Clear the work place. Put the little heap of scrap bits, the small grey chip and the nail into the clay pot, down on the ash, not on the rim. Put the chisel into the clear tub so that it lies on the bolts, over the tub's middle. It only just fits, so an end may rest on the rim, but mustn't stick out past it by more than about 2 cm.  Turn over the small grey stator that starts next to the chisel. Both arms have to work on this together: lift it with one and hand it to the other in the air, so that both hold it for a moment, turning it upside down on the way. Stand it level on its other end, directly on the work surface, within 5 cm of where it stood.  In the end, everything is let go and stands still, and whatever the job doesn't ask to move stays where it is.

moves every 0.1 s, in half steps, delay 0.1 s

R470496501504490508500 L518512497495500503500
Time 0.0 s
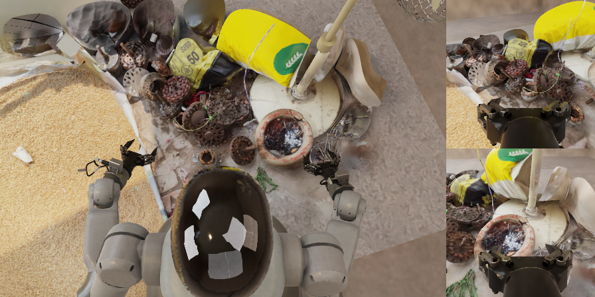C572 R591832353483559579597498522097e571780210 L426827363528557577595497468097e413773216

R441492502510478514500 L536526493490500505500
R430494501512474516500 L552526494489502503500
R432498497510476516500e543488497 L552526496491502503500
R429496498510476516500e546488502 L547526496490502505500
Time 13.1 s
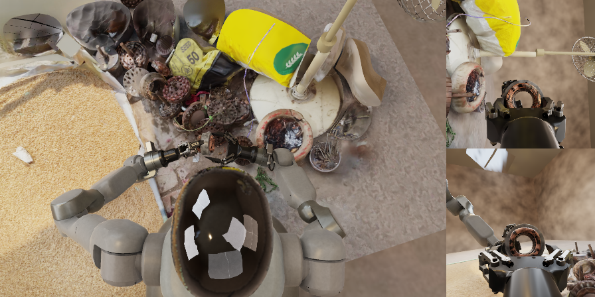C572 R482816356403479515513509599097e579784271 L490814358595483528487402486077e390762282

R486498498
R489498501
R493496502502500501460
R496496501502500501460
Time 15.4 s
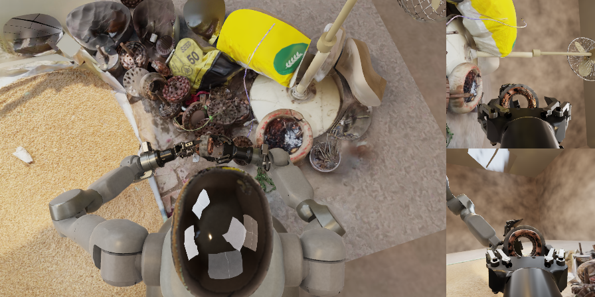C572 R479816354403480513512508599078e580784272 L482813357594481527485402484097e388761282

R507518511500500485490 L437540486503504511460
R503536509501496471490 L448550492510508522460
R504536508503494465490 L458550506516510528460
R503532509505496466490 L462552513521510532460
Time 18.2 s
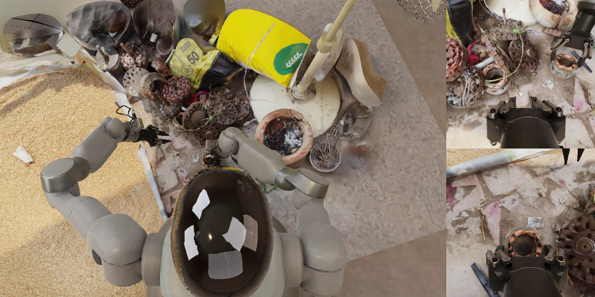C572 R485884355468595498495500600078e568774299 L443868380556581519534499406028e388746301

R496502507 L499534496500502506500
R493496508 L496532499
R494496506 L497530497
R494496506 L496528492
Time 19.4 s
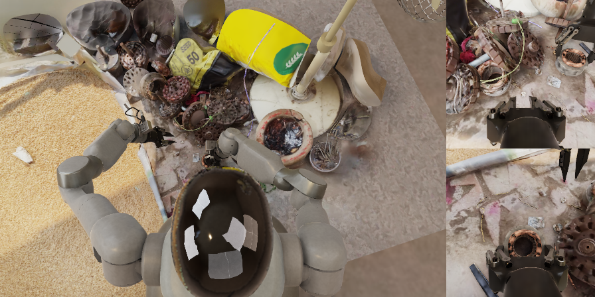C572 R484884356468595498495500600078e567774299 L447875382555581519533500406028e394751304

R496496507 L489512490
R496496505 L489512490
R497498503 L490512491
L490512491
L492510493
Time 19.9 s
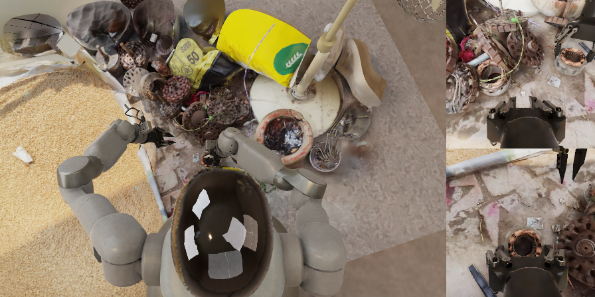C572 R484884356467595498495500600078e567774299 L447876381555582519533499406028e394751304

L494506498
L496504499
L496502499
hold
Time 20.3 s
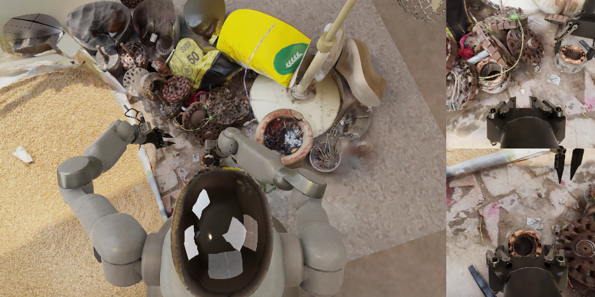C572 R484884356467595499495500600078e566774300 L446876381554582519533500406028e394751304

hold
R500500500500500500520
R500500500500500500520
R502500501500500500517
R506506494498500499506
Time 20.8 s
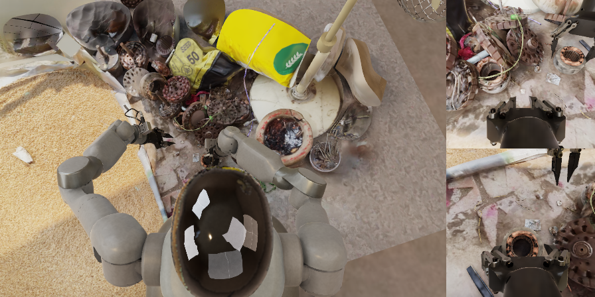C572 R483883358467594499495499600096e566774300 L446876381554582519533500406028e394751304

R507506492
R507506492
R506508494
R514484494
R523460493
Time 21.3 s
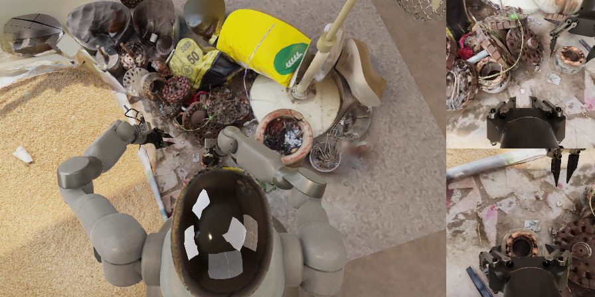C572 R483882357467594498495500600096e569773300 L446877381554582519533500406028e394751304

R535430496
R544414495
R544440487502488492460
R541474477504476487460
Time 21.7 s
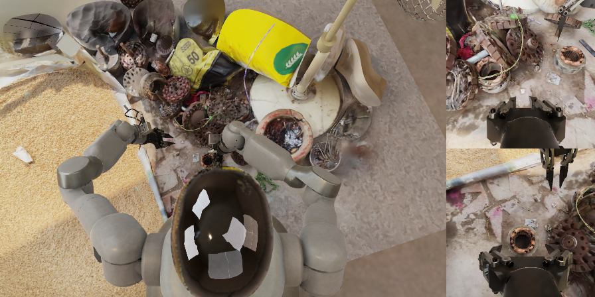C572 R489866357468595499493499600087e578770301 L446877381554582519533500406028e394751304

R538500462505470485460
R537510457505468485473e518490502
R539514458504468482485e515494500
R535512457504470482493
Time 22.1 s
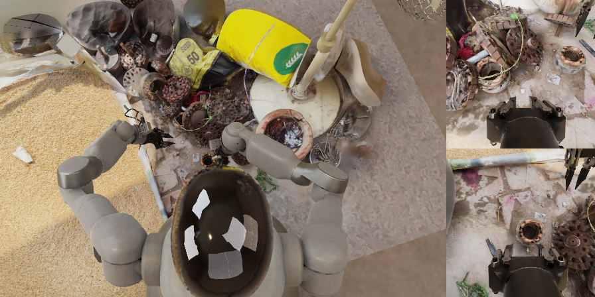C572 R496866350480598497468497595042e583766303 L446877381554582519533500406028e394751304

R535512457505470485500
R537512457505468485500
R538512460503470484500
R532510466502474486500
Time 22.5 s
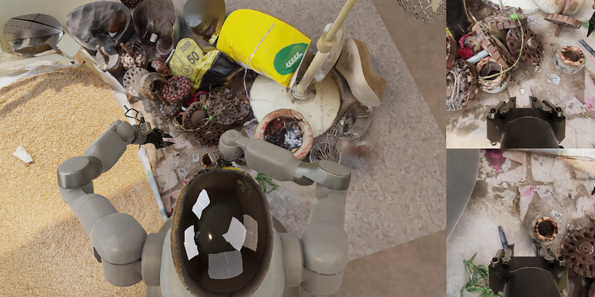C572 R501867344489599497450497587041e584764305 L446877381554582519533500406028e394751304

R528510471504480489500
R519510479502490492500e505506491
R517510480500492494500e503508490
R516508482500490494500
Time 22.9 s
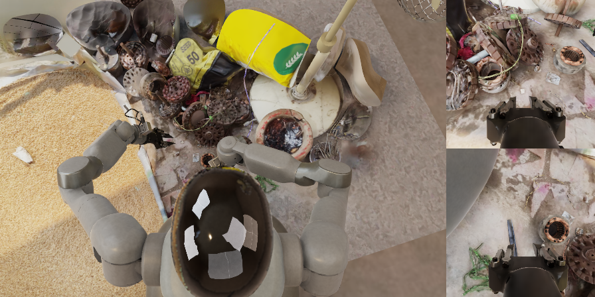C572 R504868341494600499442498581041e585763306 L446877381554582519533500406028e394751304

R518506483500488494500
R519508481500490494500
R521508481501490492500
R518508483501490492500
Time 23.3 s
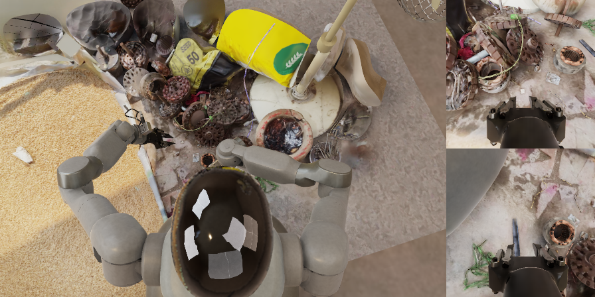C572 R505868339498600499436499577041e585762306 L446877381554582519533500406028e394751304

R513508487501494496500
R509506490
R509506492
R510508495
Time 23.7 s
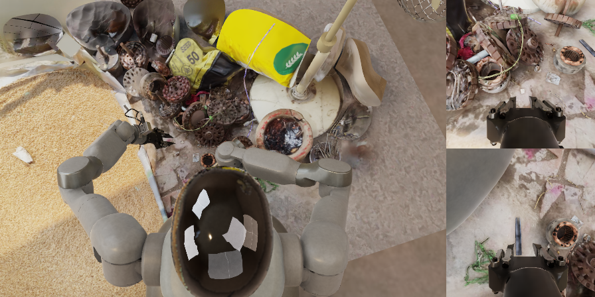C572 R506868338499600500434499575041e586762306 L446877381554582519533500406028e394751304

R508508494
R508508494
R508508494
R510508495
R510508495
R508506494
R508506496
R508506496
R508506496
R508506496
R508504496
R506504496
R504502499
R503502499
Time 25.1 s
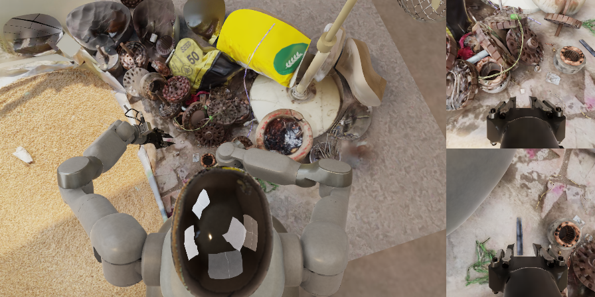C572 R507868337500600500433500575041e586763305 L446877381554582519533500406028e394751304

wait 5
R504522495
R505544491
R506558487498498499500
R503556490498496499500
R501556496
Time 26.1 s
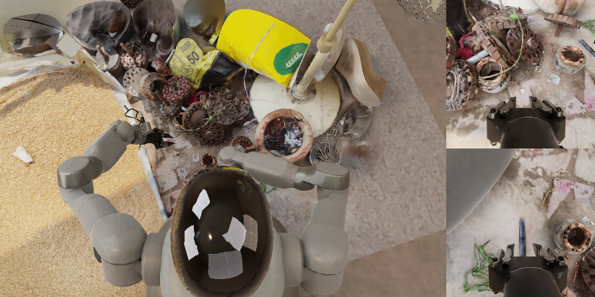C572 R508878336500600500433500574041e584765303 L446877381554582519533500406028e394751304

R501556498
R499538497
R500520500e490516486
R496508501500500500478e494512487
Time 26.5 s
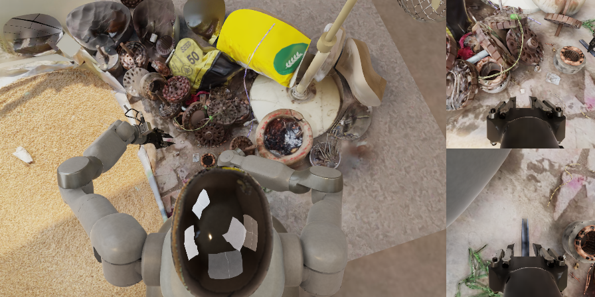C572 R509886336500600500432501574038e581768301 L446877381554582519533500406028e394751304

R494504500499500502478
R496504501500500500466
R498502499500500500477
R498500499500500500484
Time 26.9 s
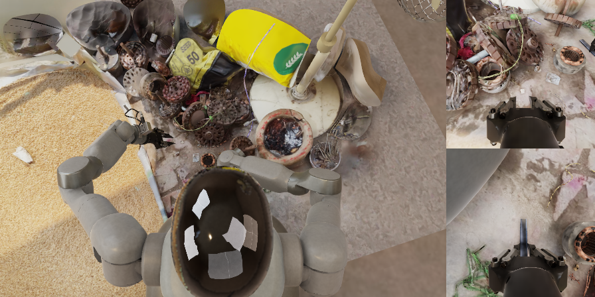C572 R508887336500600499432501574017e580769301 L446877381554582519533500406028e394751304

R498500499500500500484
R498500499500500500484
R498486499
R498470499
R501430492
R502398486
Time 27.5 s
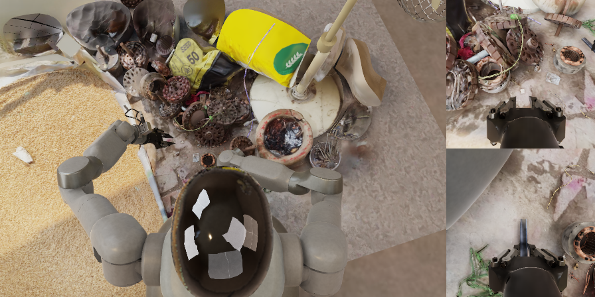C572 R509881334501600499433502574017e582768301 L446877381554582519533500406028e394751304

R499428491
R494472498e514498494
Re505506491
R496498499
